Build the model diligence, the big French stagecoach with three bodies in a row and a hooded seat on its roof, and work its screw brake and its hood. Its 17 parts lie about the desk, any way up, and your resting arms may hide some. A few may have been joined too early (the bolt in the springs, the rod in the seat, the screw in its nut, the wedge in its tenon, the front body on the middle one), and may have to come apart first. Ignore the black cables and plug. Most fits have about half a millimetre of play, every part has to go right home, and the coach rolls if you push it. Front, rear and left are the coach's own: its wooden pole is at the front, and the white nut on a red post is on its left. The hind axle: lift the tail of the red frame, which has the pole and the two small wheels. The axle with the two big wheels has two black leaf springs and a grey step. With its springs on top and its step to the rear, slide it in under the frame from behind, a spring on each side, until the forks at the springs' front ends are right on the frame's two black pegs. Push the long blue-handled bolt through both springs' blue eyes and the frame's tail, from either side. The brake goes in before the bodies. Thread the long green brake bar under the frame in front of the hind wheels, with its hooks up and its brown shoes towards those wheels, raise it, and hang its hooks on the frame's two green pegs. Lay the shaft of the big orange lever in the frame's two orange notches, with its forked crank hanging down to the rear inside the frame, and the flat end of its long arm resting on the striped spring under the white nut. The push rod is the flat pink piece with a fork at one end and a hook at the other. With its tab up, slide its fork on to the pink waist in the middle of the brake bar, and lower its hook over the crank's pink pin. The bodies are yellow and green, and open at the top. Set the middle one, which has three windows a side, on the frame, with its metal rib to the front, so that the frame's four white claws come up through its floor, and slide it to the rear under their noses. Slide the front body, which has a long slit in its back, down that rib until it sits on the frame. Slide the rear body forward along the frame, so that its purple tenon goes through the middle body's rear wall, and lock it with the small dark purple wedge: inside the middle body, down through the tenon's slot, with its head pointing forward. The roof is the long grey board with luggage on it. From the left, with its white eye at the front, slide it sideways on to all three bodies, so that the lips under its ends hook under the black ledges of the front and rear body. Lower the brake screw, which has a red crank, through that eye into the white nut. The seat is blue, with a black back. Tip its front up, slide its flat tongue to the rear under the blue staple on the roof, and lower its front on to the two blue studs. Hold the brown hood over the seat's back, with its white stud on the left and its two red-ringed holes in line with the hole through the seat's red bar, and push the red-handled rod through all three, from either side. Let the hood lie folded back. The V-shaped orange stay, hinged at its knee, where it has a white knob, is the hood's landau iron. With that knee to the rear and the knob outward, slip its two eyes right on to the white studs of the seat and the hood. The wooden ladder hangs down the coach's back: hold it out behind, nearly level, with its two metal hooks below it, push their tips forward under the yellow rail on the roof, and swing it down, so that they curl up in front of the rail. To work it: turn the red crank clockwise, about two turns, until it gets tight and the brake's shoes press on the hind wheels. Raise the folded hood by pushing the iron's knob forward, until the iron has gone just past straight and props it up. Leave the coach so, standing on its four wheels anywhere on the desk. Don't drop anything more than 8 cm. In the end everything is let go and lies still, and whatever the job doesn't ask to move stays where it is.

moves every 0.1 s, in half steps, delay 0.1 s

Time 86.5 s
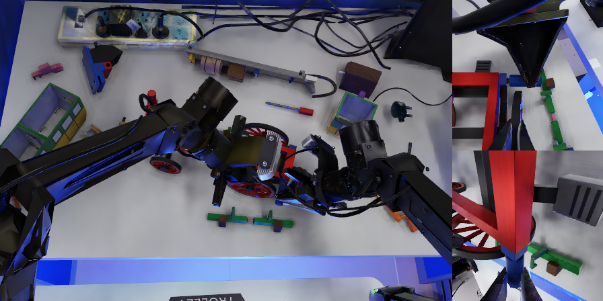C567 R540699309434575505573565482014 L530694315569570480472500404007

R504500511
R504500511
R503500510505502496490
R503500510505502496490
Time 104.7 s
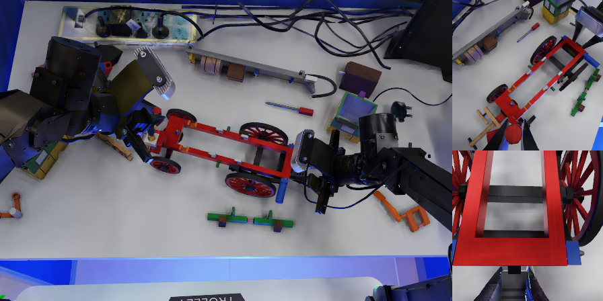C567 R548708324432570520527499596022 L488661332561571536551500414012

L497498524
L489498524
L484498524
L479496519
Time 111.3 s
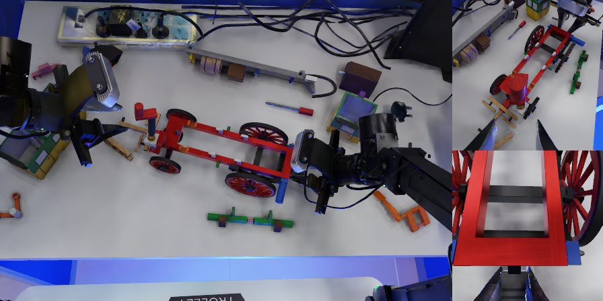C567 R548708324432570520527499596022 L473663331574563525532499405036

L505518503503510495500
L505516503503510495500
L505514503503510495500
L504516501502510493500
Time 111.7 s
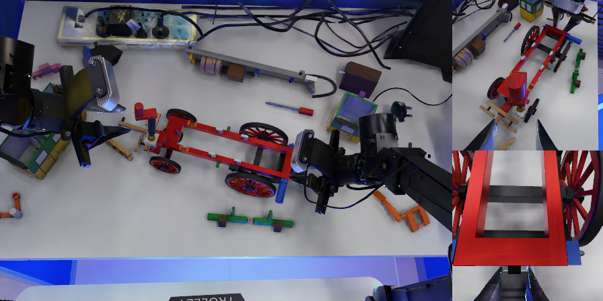C567 R548708324432570520527499596022 L473666331577560521526500404036

L504514501503508495500
L504508501501506497500
hold
hold
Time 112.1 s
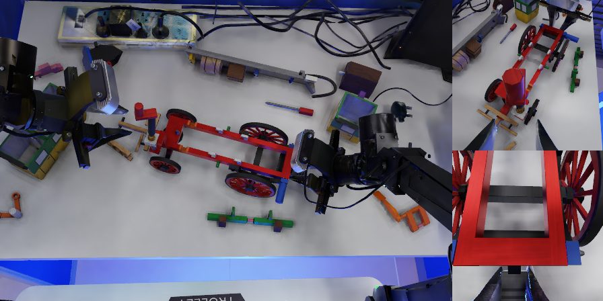C567 R548708324432570520527499596022 L474668331578559519523500403036

hold
hold
hold
hold
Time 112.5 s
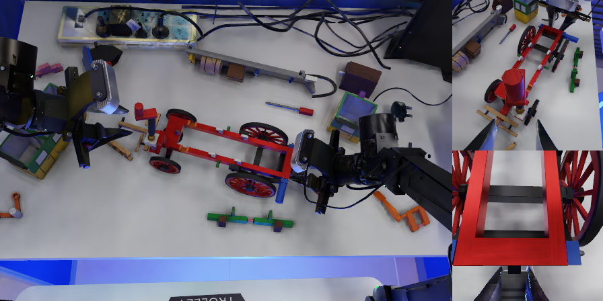C567 R548708324432570520527499596022 L474668331579559518523500403036

L511508503
L523518505501502497500
L518516505
L516514505
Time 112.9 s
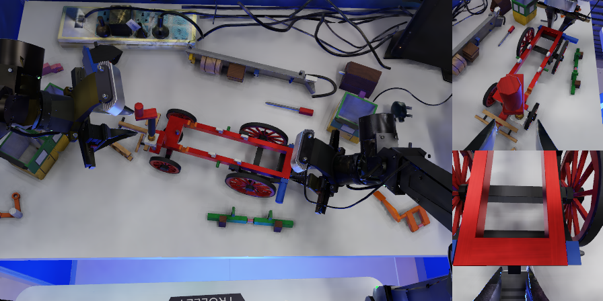C567 R548708324432570520527499596022 L476670332580558518521501402036

L517514507
L519518507
L508514506
L506510506
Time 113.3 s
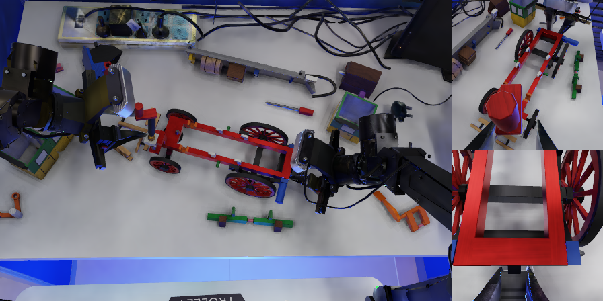C567 R548708324432570520527499596022 L480671332581557517520500402036

L506512506
L510516505
L510516505
L509516508
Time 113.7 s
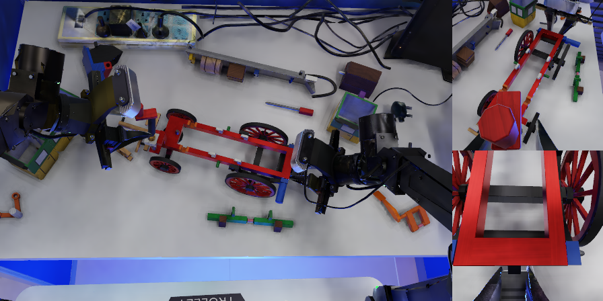C567 R548708324432570520527499596022 L482673333581557517520500402036

L504512507
L499508504
L497506503
L497506503
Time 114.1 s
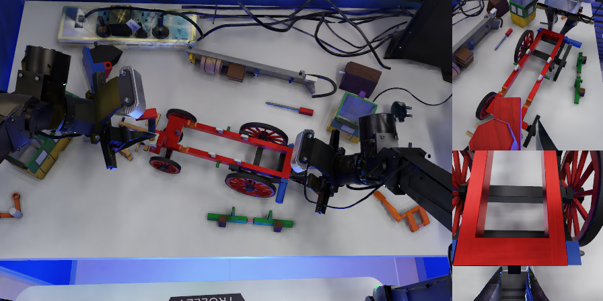C567 R548708324432570520527499596022 L483674333581557517520500402036

L497506503
L497506503
L499504503
hold
hold
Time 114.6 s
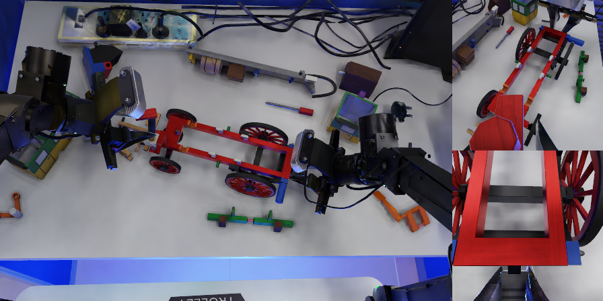C567 R548708324432570520527499596022 L483675333580558518522501402036

hold
hold
L500500500500500500464
L500500500500500500464
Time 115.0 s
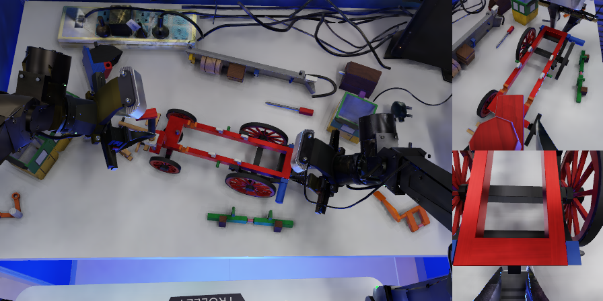C567 R548708324432570520527499596022 L482675333580558518522501402022

L500500500500500500479
L500500500500500500489
L500500500500500500489
L500500500500500500489
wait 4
L500486500
L502472499
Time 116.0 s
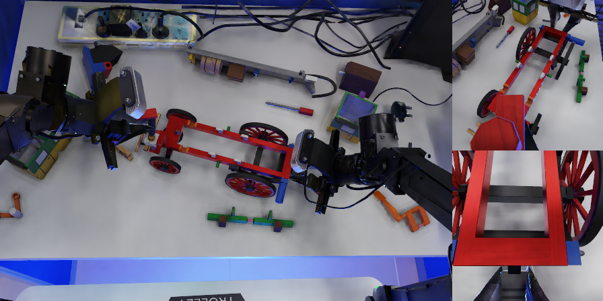C567 R548708324432570520527499596022 L483675333579558518522501402012

L504460499
L504456499
L502472499
L501488497
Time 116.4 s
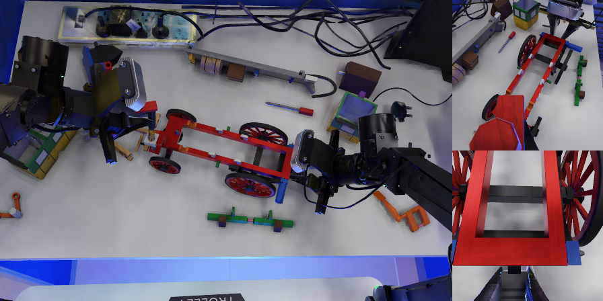C567 R548708324432570520527499596022 L483668334579558519522501402012

L501496497
L501496497
L500496500
hold
hold
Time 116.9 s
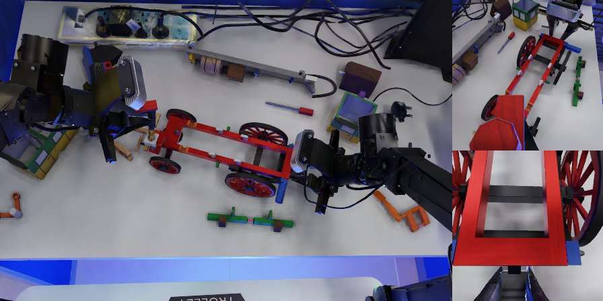C567 R548708324432570520527499596022 L483668334579558518522501402012

hold
hold
L493482492500502508490
L489464485499502517490
L482478476497504530490
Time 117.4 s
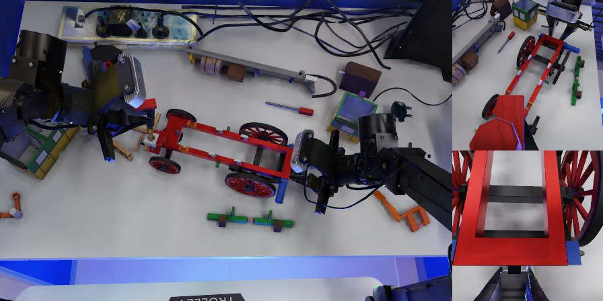C567 R548708324432570520527499596022 L482664333577561518522501402012

L478500469494504540490
L473522467491504545490
L471530467492504547490
L469536468494504546490
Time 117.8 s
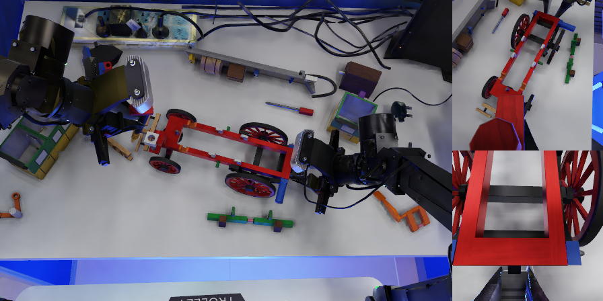C567 R548708324432570520527499596022 L479664327560579514518503402012

L469538468494504546490
L468542470494504546490
L468544470494504546490
L468546470494504546490
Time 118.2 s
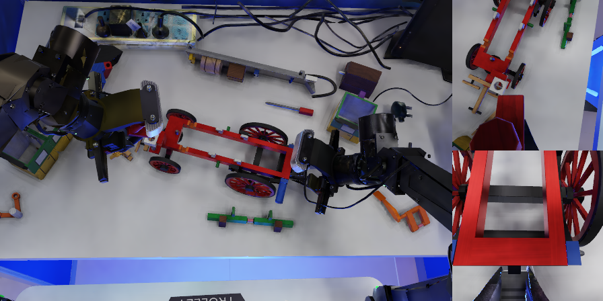C567 R548708324432570520527499596022 L474671322536593509513504401012

L468548470494504546490
L465552469494502546490
L465554469494502546490
L465556469494502546490
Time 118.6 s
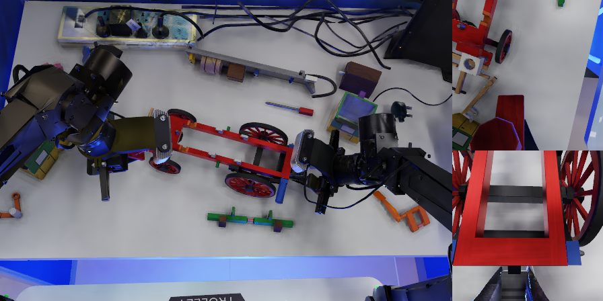C567 R548708324432570520527499596022 L469679316509599505508504400012

L465558469494502548490
L463560470494502548490
L464562472496502547490
L464564473496502547490
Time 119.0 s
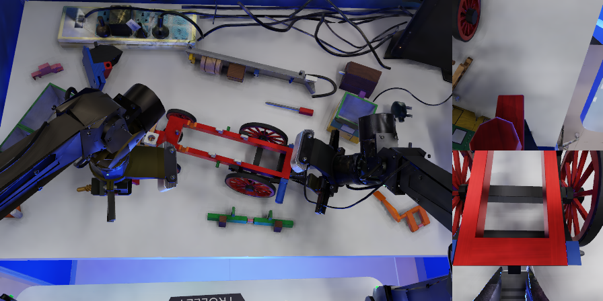C567 R548708324432570520527499596022 L465691310482598501504502400012

L468560477497502543490
L474542485499500532490
L480534490501500523490
L483532493502500518490
